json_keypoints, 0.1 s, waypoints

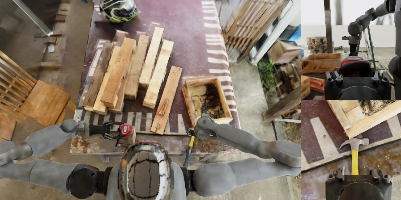R 277 -296 49, 4 -1 -100, -36 -93 0, 57. L 276 126 219, 0 -99 -10, -100 0 0, 71. Camera -37 -5 1282, 43 -1 -90, 0 -100 1
{"right": {"points": [272.7, -294.2, 168.6, 291.0, -260.0, 48.7, 263.4, -331.7, 48.7]}, "left": {"points": [275.9, 245.0, 231.5, 230.5, 125.5, 219.4, 321.8, 125.7, 219.1]}}

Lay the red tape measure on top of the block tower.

{"right": {"points": [274.7, -296.1, 134.6, 292.3, -265.2, 14.5, 265.3, -332.0, 14.9]}, "left": {"points": [276.8, 244.8, 222.1, 236.1, 125.9, 208.6, 315.5, 125.3, 208.4]}}
